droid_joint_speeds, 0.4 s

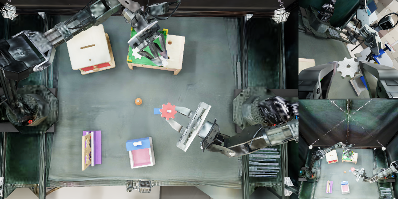R joints 25 -13 47 -110 62 130, -1 -59 278, 50 87 -2, -87 50 0, 17. L joints 40 34 -20 -78 86 58, 163 -53 243, -74 -63 -21, -57 44 69, 44. Camera -2 2 884, 6 -2 -100, 0 -100 2

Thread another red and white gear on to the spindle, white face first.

[0.00, 0.00, 0.00, 0.00, 0.00, 0.00, 1.00, -0.04, -0.01, 0.02, -0.19, 0.04, -0.67, 1.00]
